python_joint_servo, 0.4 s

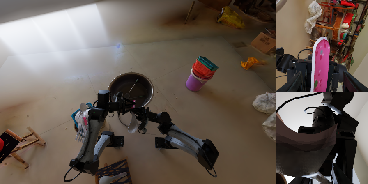R joints 49 48 20 45 -31 -73, 128 48 699, 14 95 27, 8 -28 96, 25. L joints -8 48 59 -49 64 -64, 164 52 705, 20 -94 -27, 21 -22 95, 47. Camera -133 8 1352, 52 2 -85, 3 -100 0
right.servo_j([0.854, 0.832, 0.353, 0.793, -0.550, -1.283])
right.gripper.move(0.025)
left.servo_j([-0.143, 0.837, 1.025, -0.854, 1.122, -1.112])
left.gripper.move(0.047)

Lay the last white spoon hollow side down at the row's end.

right.servo_j([0.854, 0.832, 0.353, 0.793, -0.551, -1.283])
right.gripper.move(0.026)
left.servo_j([-0.219, 0.994, 1.255, -1.154, 0.963, -0.851])
left.gripper.move(0.048)
